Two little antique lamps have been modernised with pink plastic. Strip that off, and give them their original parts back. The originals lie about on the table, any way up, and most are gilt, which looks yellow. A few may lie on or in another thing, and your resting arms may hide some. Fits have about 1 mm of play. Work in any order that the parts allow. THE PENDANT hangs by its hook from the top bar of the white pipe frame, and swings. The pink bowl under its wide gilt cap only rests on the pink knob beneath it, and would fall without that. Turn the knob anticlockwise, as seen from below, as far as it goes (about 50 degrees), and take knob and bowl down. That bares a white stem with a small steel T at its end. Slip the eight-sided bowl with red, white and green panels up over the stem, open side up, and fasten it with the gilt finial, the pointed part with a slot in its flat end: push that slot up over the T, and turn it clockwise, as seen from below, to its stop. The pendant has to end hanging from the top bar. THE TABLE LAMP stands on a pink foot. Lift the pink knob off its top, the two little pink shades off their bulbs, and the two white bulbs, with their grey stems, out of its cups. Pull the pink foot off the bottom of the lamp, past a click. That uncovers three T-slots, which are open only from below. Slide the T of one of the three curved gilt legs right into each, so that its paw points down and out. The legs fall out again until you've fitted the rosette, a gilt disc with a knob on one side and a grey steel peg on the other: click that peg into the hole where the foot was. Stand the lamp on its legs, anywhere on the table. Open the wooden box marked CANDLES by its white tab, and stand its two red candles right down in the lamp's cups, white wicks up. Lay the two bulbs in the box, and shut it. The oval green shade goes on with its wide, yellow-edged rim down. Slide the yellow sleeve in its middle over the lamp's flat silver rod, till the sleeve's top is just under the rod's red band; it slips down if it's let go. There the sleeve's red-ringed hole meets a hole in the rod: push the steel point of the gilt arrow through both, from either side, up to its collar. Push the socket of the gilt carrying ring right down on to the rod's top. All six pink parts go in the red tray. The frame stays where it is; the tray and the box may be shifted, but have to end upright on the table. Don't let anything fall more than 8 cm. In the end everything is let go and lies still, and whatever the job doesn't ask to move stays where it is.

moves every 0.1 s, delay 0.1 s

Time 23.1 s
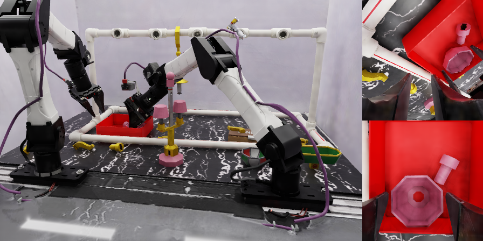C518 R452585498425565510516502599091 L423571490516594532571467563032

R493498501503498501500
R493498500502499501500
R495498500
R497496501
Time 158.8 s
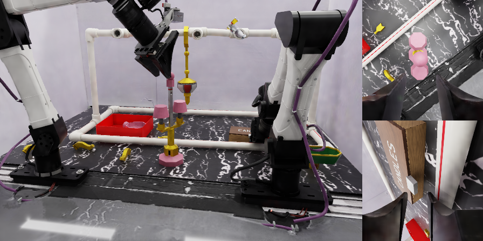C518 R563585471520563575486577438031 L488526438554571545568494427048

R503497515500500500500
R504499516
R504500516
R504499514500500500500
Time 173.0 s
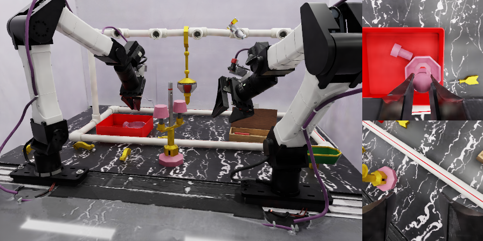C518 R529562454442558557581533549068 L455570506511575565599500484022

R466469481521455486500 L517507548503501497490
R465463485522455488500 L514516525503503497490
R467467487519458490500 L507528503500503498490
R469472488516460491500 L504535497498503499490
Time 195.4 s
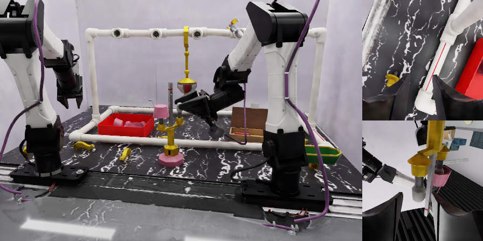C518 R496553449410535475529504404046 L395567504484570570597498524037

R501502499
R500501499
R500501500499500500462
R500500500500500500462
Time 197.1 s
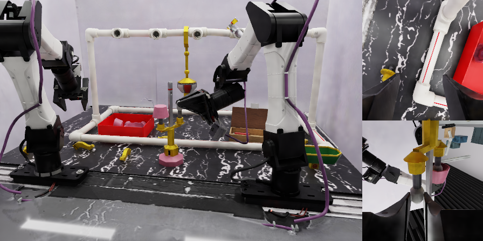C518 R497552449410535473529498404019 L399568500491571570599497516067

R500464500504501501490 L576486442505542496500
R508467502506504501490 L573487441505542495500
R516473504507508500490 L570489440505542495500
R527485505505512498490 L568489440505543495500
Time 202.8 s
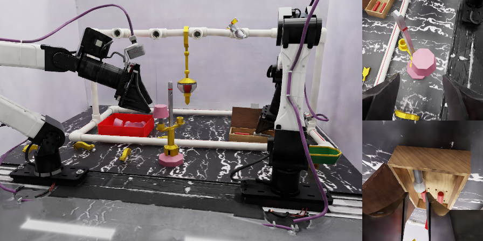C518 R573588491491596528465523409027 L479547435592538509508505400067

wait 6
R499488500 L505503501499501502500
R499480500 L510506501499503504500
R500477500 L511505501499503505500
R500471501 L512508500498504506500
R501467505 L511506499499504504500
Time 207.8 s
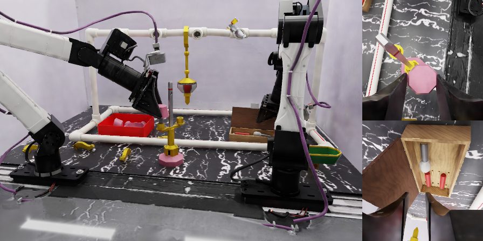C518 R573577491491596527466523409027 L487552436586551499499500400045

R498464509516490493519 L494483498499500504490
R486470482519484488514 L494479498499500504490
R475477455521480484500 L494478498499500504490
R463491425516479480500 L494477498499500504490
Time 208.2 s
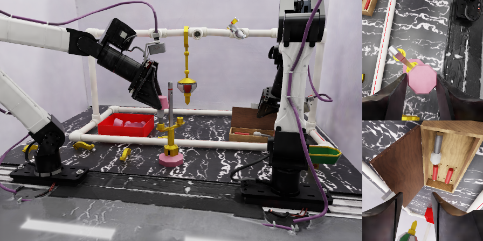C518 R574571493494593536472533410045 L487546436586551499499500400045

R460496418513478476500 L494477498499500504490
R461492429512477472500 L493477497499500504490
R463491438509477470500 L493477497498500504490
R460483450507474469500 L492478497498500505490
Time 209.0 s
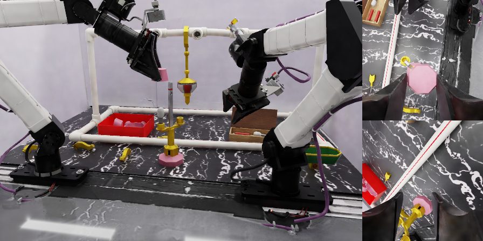C518 R535559450500581559551551430045 L487525436587550499499500400045

R456475468511468470500 L471482551502472497490
R457477464514468471500 L462512568499463501490
R457474462517468473500 L461531574498459503490
R449472467519469476500 L466549571496461505490
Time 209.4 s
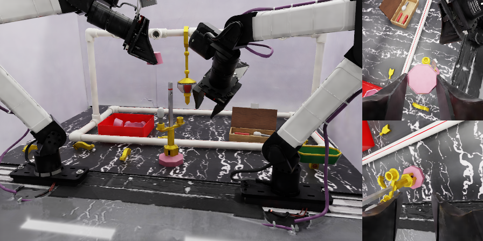C518 R514552436491576565586539467045 L481518450587545521522504402045

R442471472521471478500 L470555572495461506490
R445481490520480479500 L468551575497460504490
R451491503518486479500 L466544577498460502490
R467500513515494482500 L463543576499460502490
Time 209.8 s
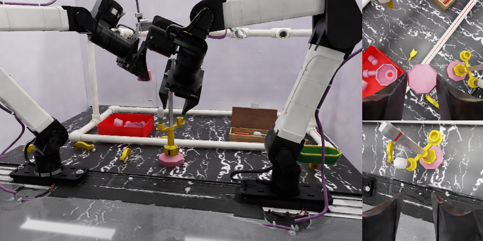C518 R492547424481569570597523503045 L471534470570553548555502417045

R475501516512498486500 L462543575499461502490
R488497514510500492500 L461546571498462502490
R496492510508500496500 L460549567497463502490
R503491508507500498500 L459545563496465501490
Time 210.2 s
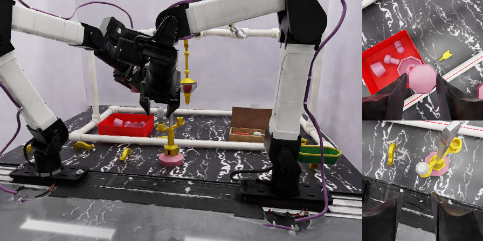C518 R483550427487567573599509509045 L460548492547558566580503440045

R503490507507501499500 L459540560496466500490
R503490507506501500500 L462530554497470499490
R503490507506501500500 L466521550499473498490
R502491505505501500500 L474504548504479496490
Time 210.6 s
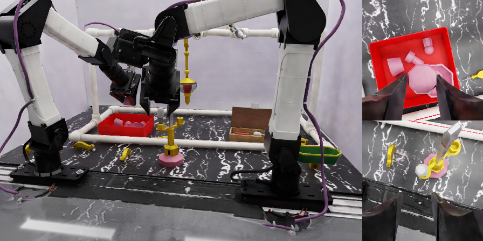C518 R483550427488566574599508509045 L450563506527565571593502463045

R502492504504501501500 L480491548509482494490
R501494502 L486499535508487495490
R501497500 L490513523506490497490
R501498499 L493525512503493499490
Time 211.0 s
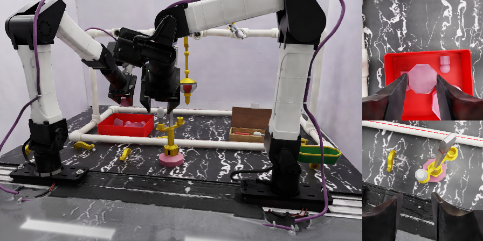C518 R484548429489562577599507509045 L444567519517563576598500479045

R501499499 L492533505501494500490
L489540496498495501490
L488541492496495502490
L489528494497495501516
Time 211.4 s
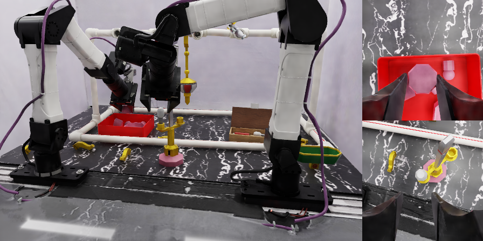C518 R484547429488562578599508509045 L445575520516563576598499479045

R501502499 L490516497499495501516
R501502499 L490506500501495500515
R501502499 L490504499501495500500
R501502499 L490506497499495501500
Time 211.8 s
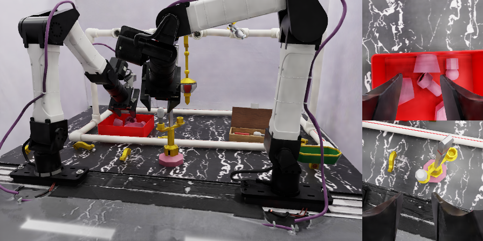C518 R484547429488562578599508509045 L444580520516564575598499480060

R501502499 L489508495498495501500
L490507496498495501500
L492505496499496501500
L496502498
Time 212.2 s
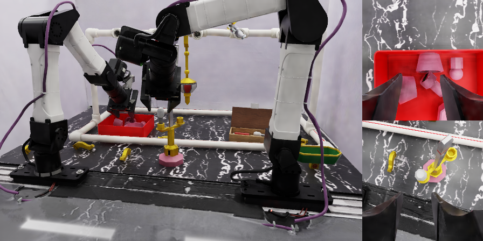C518 R484547429488562578599508509045 L443581519514564575598500482060

hold
hold
hold
hold
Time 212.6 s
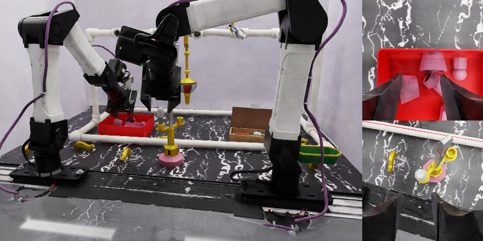C518 R484547429488562578599508509045 L441582519511564576599500485060

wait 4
R500506505499501498500 L501491499
R501510510499503496500 L500483499
R501510510499503496500 L500483499
R500513511499503495500 L501477501
R499514512499503495500 L502474504
R499514513498503495500 L503472506
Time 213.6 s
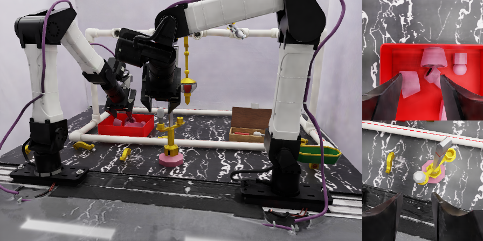C518 R484548430491562578600507507045 L441580517511566574599501485060

R499512512498503495500 L503470508
R498510510499502496500 L503474508
R496509509499502497500 L503476507
R496509510499502497500 L503478506
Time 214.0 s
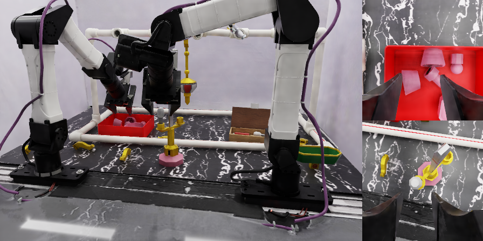C518 R485551432495563578600503504045 L441576517511566574599501485060

R496509512499502497500 L503476506
R496509513499503497500 L503474507503500499500
R495507510499502497500 L503475508503500499500
R494505508 L503479508503500499500
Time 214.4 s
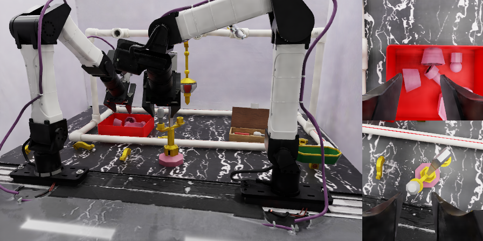C518 R486553434499563577600500502045 L440574517511567574599501485060

R493502506 L503482507503500499500
R494500506 L503485507503500499500
R494500506 L503484507503500499500
R494500506 L503484508503500499500
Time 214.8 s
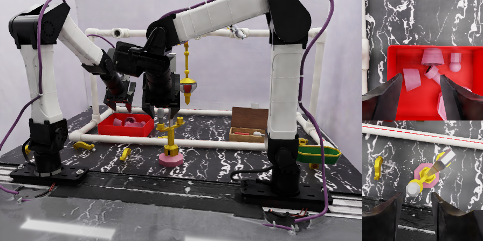C518 R485554434500564577600499501045 L440573517511567573599501485060

R495501505 L503485507503500499500
R496501503 L502489505503501499500
R498501501 L501495501
R498499500
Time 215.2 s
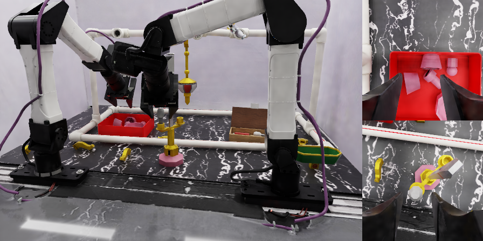C518 R485554436501564577600498501045 L441569519511565575599500485060

L500502499
L500503499
L500503499
L500503499
L500503499
L500503499
L500502499
L501502499
L501502499
L500502499
L500502500
L500502499
L500502499
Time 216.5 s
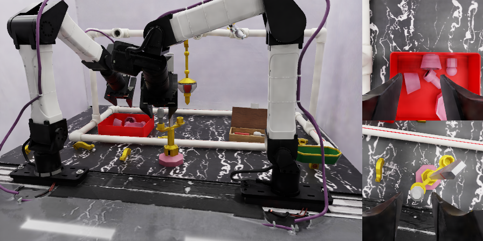C518 R484554436500564577600499501045 L441569519512564576599500485060

L500502499
hold
hold
hold
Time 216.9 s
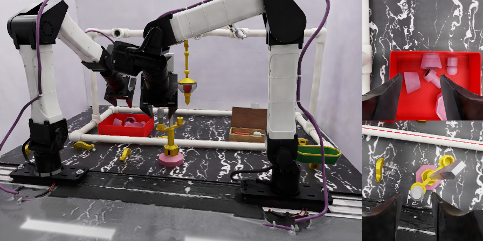C518 R484554436500564577600499501045 L441569519512565575599500484060

R500500500500500500462
R500500500500500500462
R500500500500500500473
R500500500500500500490
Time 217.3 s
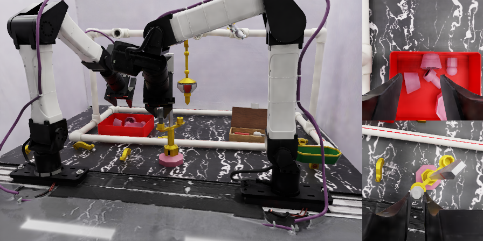C518 R484554436500564577600499501018 L441569519512565575599500484060

R500500500500500500490
R500500500500500500490
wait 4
R503495499500500499490
R507489499499500497490
R508483498499500496490
R510479498499500495490
R511475498499500495490
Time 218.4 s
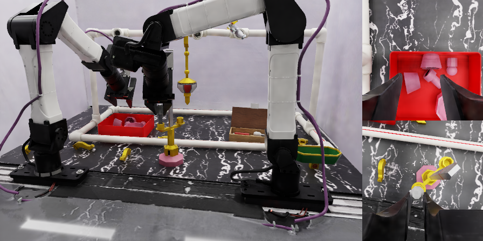C518 R484551436500564577600499501018 L441569519512565575599500484060

R512474498499500494490
R513470498499500494490
R513470497499500494490
R510468498499500496490
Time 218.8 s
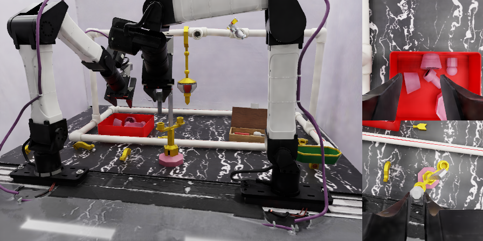C518 R484541436499564577600500501018 L441569519512565575599500484060

R505468499499500497490
R492467504500501505490
R481467508501503512490
R480472519501507520490
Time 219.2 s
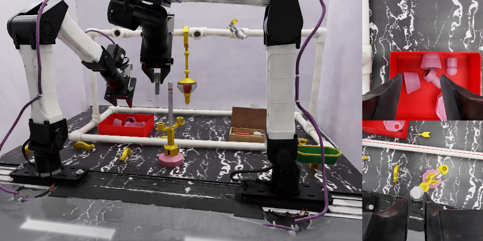C518 R482528436495563578600507501018 L441569519512565575599500484060

R481476528501511526490
R505485539500518528490
R524488546499523530490
R548502538496526526490
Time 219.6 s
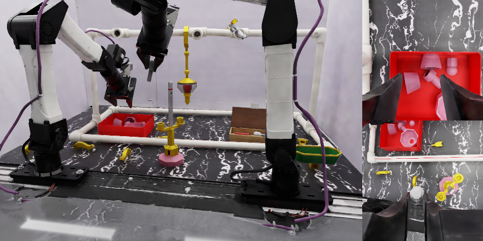C518 R479522446493561579596527489018 L441569519512565575599500484060

R561514528494526523490
R559533510490524521490
R554548499486523520490
R546558490483523522490
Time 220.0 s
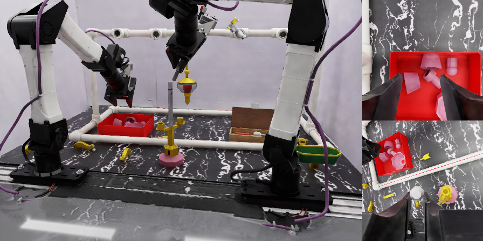C518 R500526456503565576582542461018 L441569519512565575599500484060

R540562485482523525490
R541558487484525529490
R543552491487527531490
R549545497489529531490
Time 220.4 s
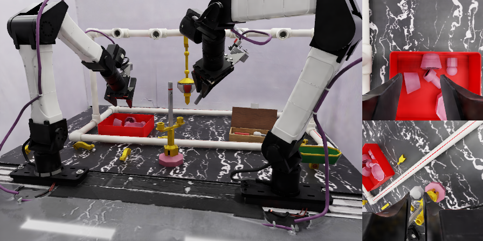C518 R516542453508576564564546438018 L441569519512565575599500484060

R552542501490528530490
R554546498486526527490
R555550494482523525490
R555545497473522526490
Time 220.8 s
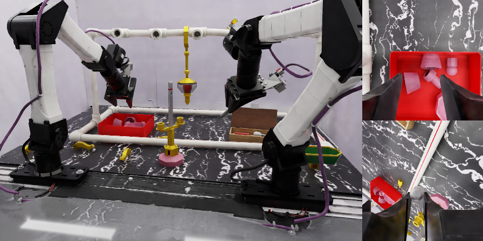C518 R541557453509586550517548414019 L441569519512565575599500484060

R555539502466521527490
R548525522464518528490
R540515538464514528490
R528505546472509523490
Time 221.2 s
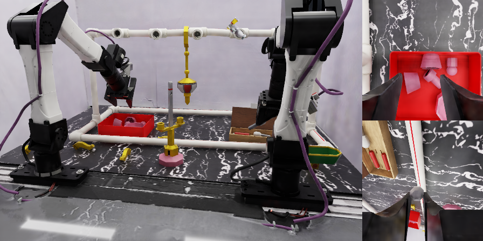C518 R565569458499598518478517404019 L441569519512565575599500484060

R521501542478507518490
R511503524479506514490
R506507510478506513490
R504510505480506511490
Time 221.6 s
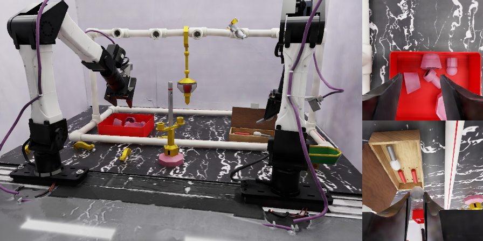C518 R576571478487599501469496405019 L441569519512565575599500484060

R505512507483506509490
R501508501487505507490
R496504494490504506490
R492500487492503505490
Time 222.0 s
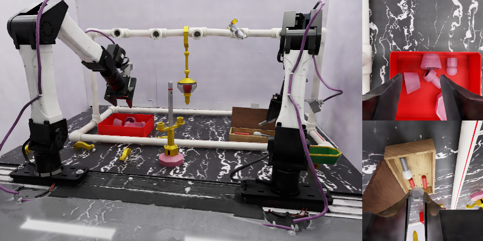C518 R580575484483598491467485407019 L441569519512565575599500484060

R491497487493503505490
R492498489494502505490
R492498490495502504490
R493498492496502504490
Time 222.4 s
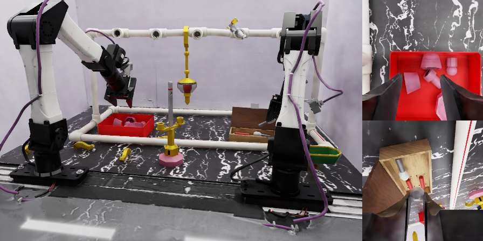C518 R579575482481597488466482408019 L441569519512565575599500484060

R496499494497502503490
R497500496
R499501498
hold
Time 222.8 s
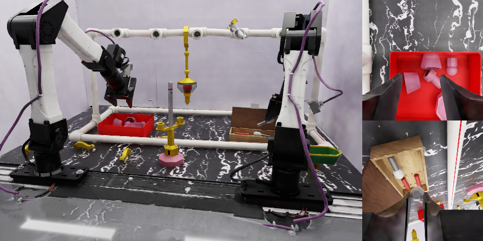C518 R578575481478596485465478409019 L441569519512565575599500484060

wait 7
R500509500
R500516500
R500516500
R500519500
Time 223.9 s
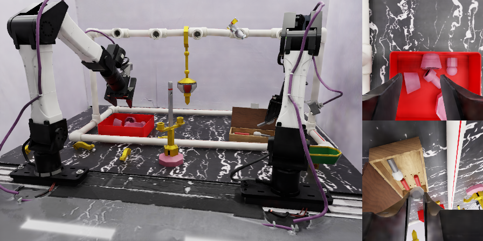C518 R577576480477596485465477409019 L441569519512565575599500484060

R501518502
R501517503
R501514503
R501513503
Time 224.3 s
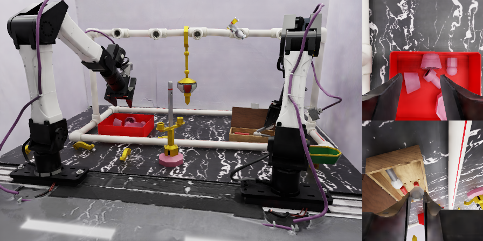C518 R577580480477596484465476409019 L441569519512565575599500484060

R501512502
R501513502
R501513502
R500513502
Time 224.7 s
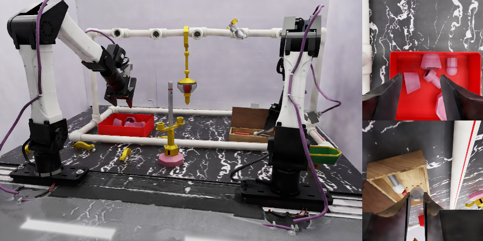C518 R578583480477596484465477409019 L441569519512565575599500484060

R500509502501500499514
R500506501501500499508
R500504501501500499506
R500504501
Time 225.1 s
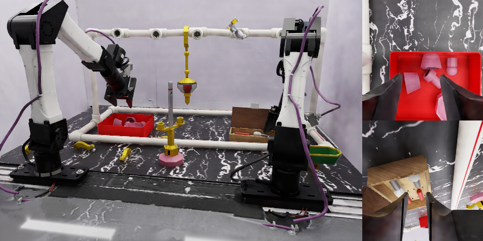C518 R578585480477596485465477409028 L441569519512565575599500484060

R500503501
R499503501
R499502500
hold
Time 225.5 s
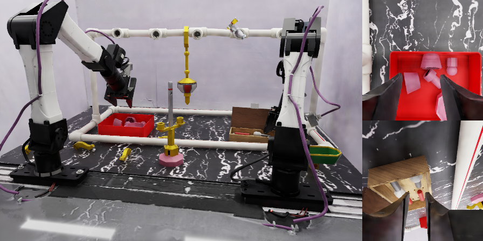C518 R578586481477596485465477409026 L441569519512565575599500484060

hold
hold
hold
hold
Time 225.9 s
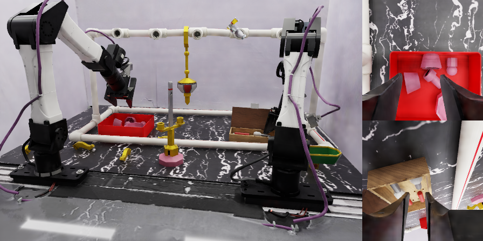C518 R578586481477596485465478409026 L441569519512565575599500484060

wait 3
R499487497499499501500
R498476493498499501500
R501469501503497499505
R505462512509495496505
R505464514516492493500
R503468510519489491500
